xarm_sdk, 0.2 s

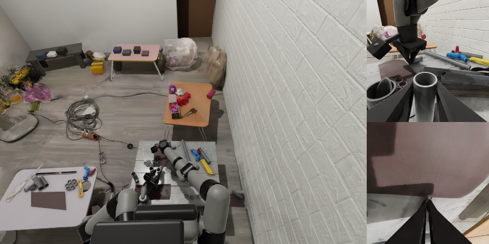R 569 64 15, 21 -9 -97, 94 30 17, 3. L 372 116 70, 84 -54 1, -54 -84 -1, 30. Camera -119 -55 1183, 63 0 -77, -2 -100 -1
right.set_servo_cartesian([569.2, 63.9, 15.2, 169.9, 8.5, 106.4])
right.set_gripper_position(30)
left.set_servo_cartesian([372.1, 116.0, 70.3, -44.2, -89.4, -168.6])
left.set_gripper_position(283)

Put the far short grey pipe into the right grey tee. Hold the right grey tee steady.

right.set_servo_cartesian([566.0, 65.8, 24.2, 170.1, 8.8, 106.1])
right.set_gripper_position(0)
left.set_gripper_position(178)
